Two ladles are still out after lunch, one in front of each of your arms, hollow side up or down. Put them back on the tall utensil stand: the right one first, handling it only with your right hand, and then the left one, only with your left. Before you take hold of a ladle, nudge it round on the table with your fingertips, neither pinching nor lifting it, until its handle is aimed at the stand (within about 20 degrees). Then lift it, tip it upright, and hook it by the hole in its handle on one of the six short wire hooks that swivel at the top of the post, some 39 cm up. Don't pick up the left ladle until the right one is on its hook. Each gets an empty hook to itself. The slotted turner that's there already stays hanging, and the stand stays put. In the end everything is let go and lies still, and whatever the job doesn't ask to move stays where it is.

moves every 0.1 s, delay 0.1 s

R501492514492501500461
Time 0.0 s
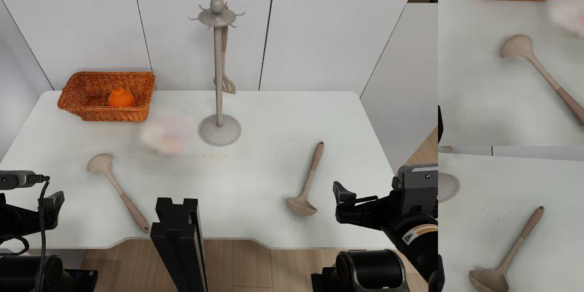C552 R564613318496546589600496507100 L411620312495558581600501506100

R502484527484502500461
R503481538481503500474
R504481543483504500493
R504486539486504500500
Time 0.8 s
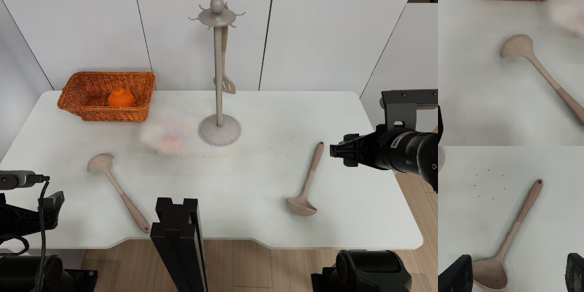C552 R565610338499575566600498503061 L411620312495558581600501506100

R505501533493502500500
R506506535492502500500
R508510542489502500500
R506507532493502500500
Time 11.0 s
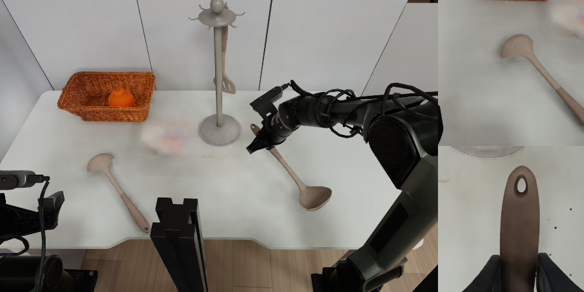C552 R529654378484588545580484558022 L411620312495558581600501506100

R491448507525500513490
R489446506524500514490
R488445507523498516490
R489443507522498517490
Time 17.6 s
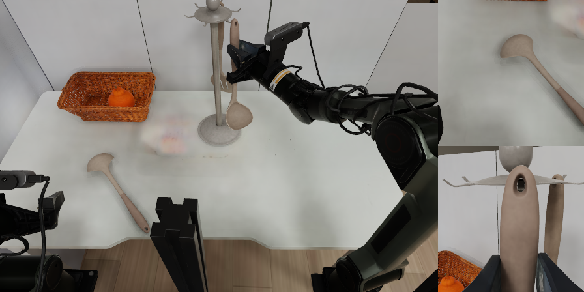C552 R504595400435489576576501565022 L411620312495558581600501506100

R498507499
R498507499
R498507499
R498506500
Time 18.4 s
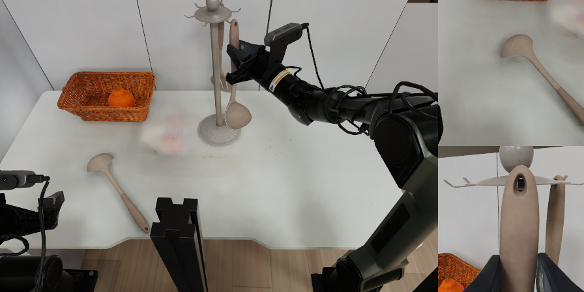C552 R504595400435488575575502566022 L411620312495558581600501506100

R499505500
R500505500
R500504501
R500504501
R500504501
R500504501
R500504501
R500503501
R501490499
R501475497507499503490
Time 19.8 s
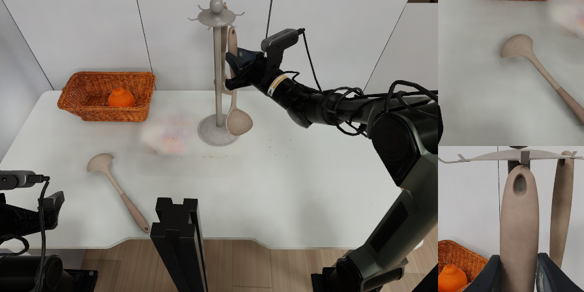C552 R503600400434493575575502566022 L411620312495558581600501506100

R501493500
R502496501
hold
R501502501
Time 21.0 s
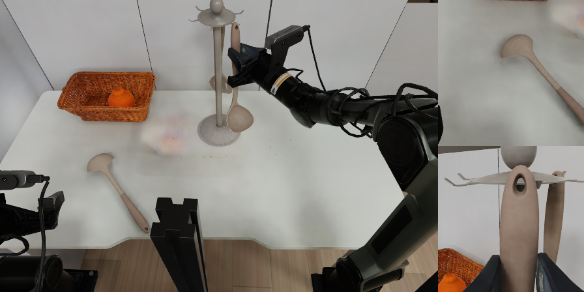C552 R506596398435490575575501566022 L411620312495558581600501506100

R519496485488493489490
R520498488485492486490
R520496491484492485490
R522495491484493485490
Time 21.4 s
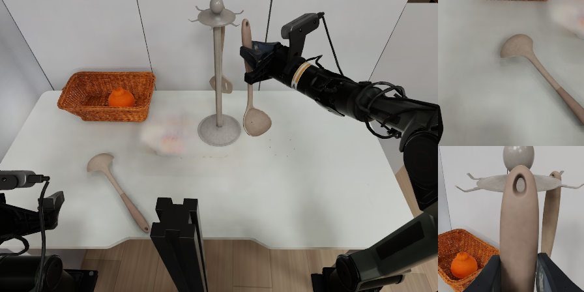C552 R513591393427506568569501573022 L411620312495558581600501506100

R516499494488496489490
R509503497493499494490
R503504499497499497490
R502503501
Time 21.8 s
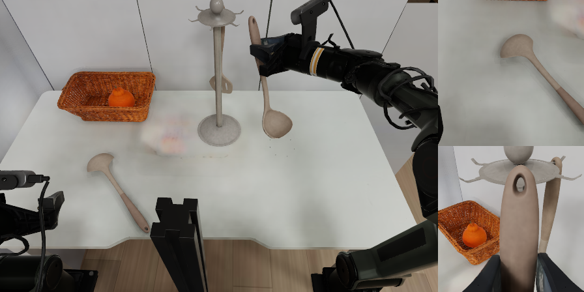C552 R516590391426518564566502575022 L411620312495558581600501506100

R502502501
R502503502
R502503502
R502502502
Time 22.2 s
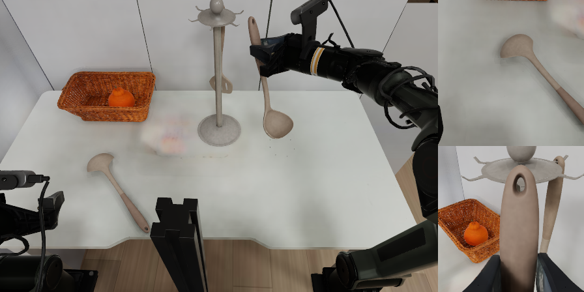C552 R516590391425519564565501576022 L411620312495558581600501506100

R502502502
R501502502
R501501502
R501501502
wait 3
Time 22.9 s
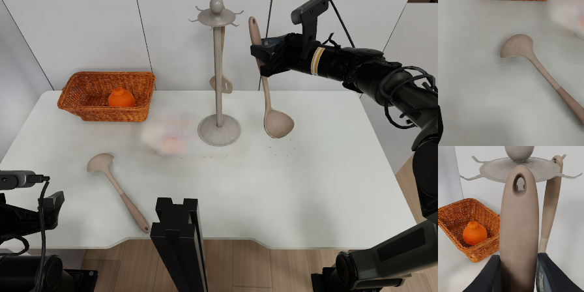C552 R517590391426519564565501576022 L411620312495558581600501506100

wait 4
R496503503
R493505506
R491505507
R492502504
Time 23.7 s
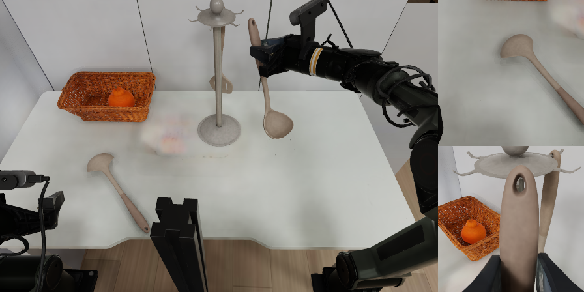C552 R516592393426520564566502575022 L411620312495558581600501506100

R492501503
R491500503
R491501504
R491501504
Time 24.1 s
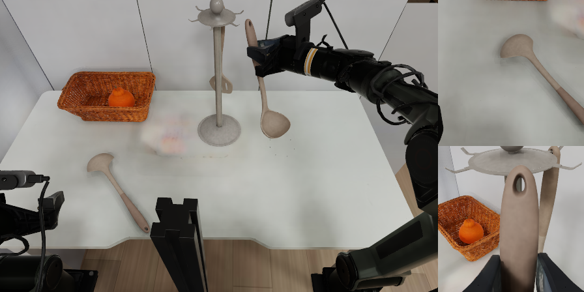C552 R515593394427521565566502575022 L411620312495558581600501506100

R491501504
R493500502
R494499500
R496498499
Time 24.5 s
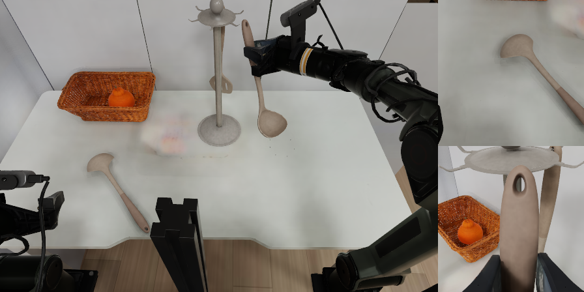C552 R513594396427521565566502575022 L411620312495558581600501506100

R496498498
R496498498
R496498498
R497498498
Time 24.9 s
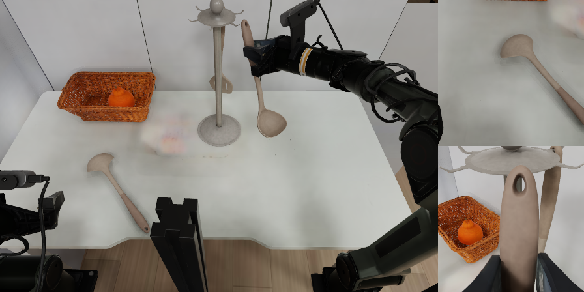C552 R513594396426520565566502575022 L411620312495558581600501506100

R498499499
hold
hold
hold
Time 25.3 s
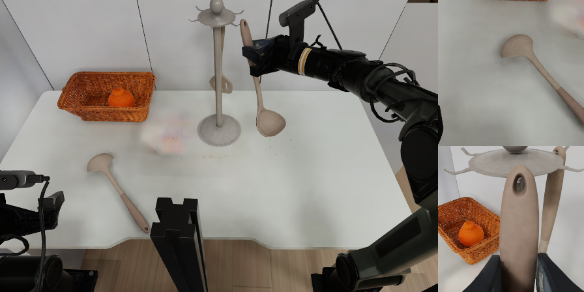C552 R512594396426520564566501575022 L411620312495558581600501506100

hold
R498500500
R496501501
R496501501
R498501501
hold
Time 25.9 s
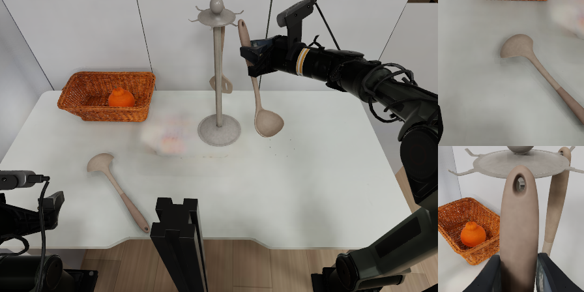C552 R511594395426520564565501576022 L411620312495558581600501506100

R501501502
R501501502
R501501502
hold
hold
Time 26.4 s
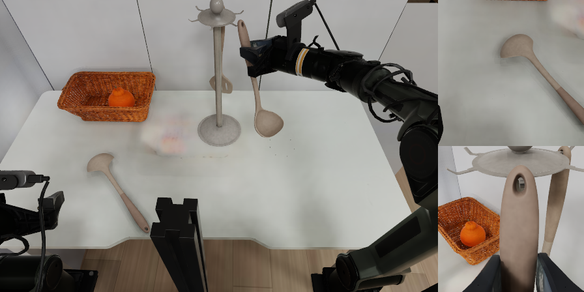C552 R511594396426520564566502575022 L411620312495558581600501506100

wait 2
R499500502
R497501504
R496502505
R494503504
R496502503
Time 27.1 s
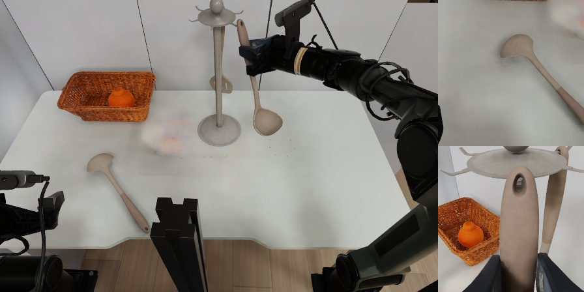C552 R511595397426520564566501575022 L411620312495558581600501506100

R497501501
hold
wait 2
R497501501502500502490
R496503503503500504490
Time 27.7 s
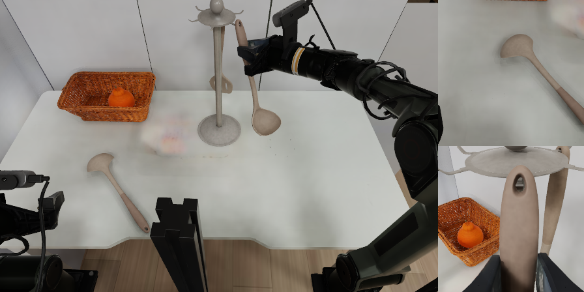C552 R510595398426520565566501575022 L411620312495558581600501506100

R494504504507500508490
R493504503508500511490
R492503502509499511490
R492502501509498511490
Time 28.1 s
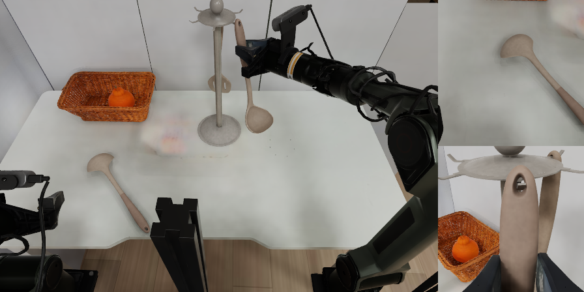C552 R508596400426509567567501574022 L411620312495558581600501506100

R492502501510498511490
R492503500510498512490
R494502498507498509490
R496500497504498505490
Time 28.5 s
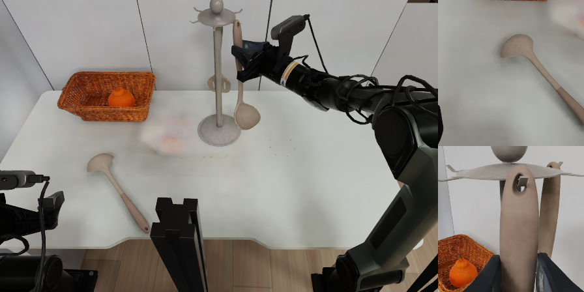C552 R506597402426493567567502574022 L411620312495558581600501506100

R497500495502499502490
R498500495
R498500495
R498500495
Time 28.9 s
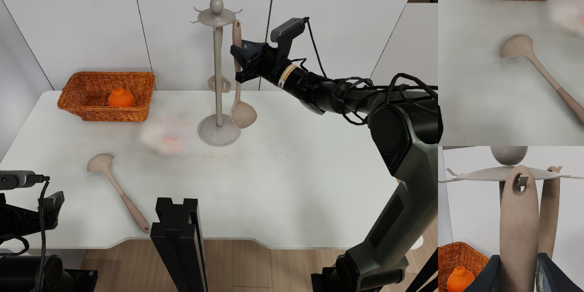C552 R506597402426492567567501574022 L411620312495558581600501506100

R498500495
R498500496
R499500498
hold
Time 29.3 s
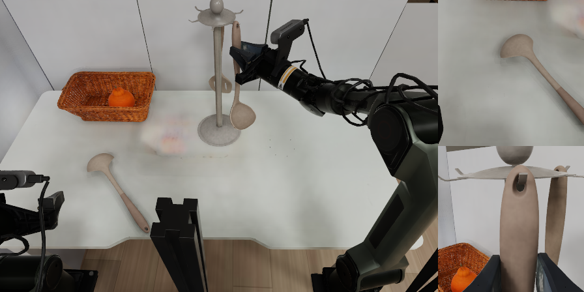C552 R505597401426491566566502575022 L411620312495558581600501506100

hold
hold
R500499500500500500540
R500499500500500500540
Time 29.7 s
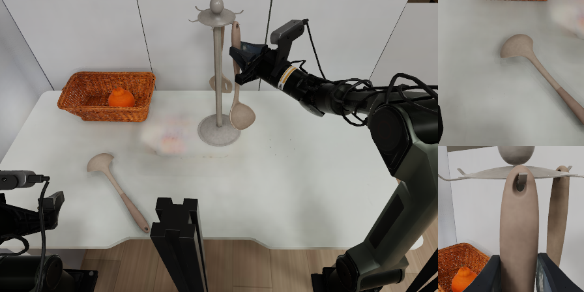C552 R505597401426491566566502575025 L411620312495558581600501506100

R500499500500500500533
R501500500500500500513
hold
hold
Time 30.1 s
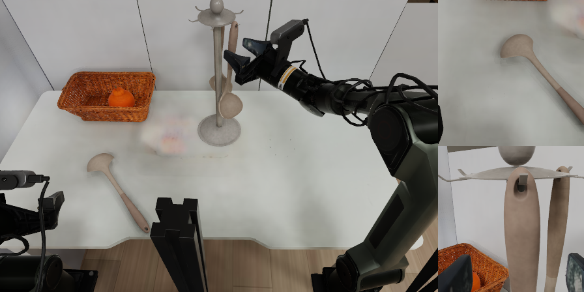C552 R505597401425491566566502575061 L411620312495558581600501506100

hold
hold
R506500494
R512499489
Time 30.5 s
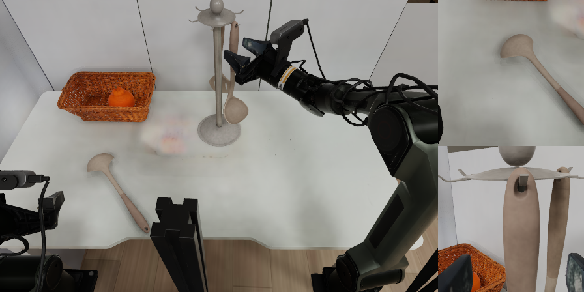C552 R505597401425490566566502575061 L411620312495558581600501506100

R521494481
R525491478
R523490480
R517475485
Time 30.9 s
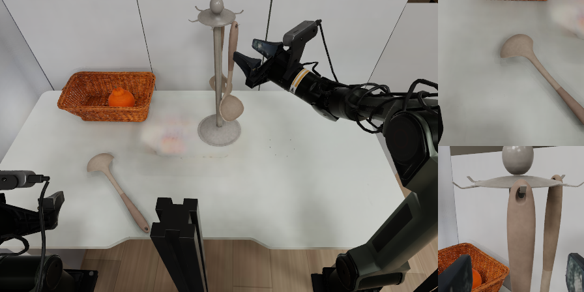C552 R512594395426490566566501575061 L411620312495558581600501506100

R513460488
R508468494
R506482500
R504497504
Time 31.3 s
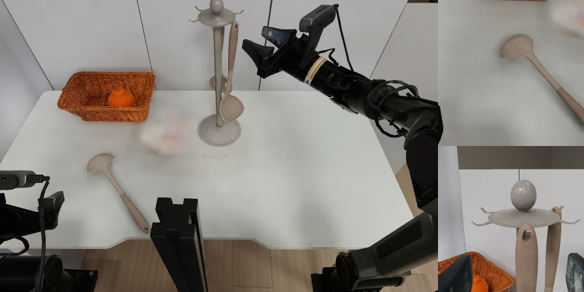C552 R515583391424488564565502576062 L411620312495558581600501506100

R504501505
R504500505
R504500505
R503499504
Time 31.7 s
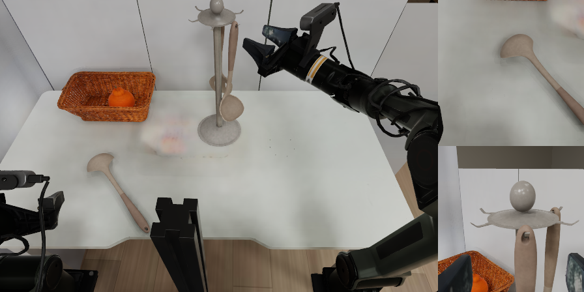C552 R516583391425490565565502576062 L411620312495558581600501506100

R502500502
hold
hold
hold
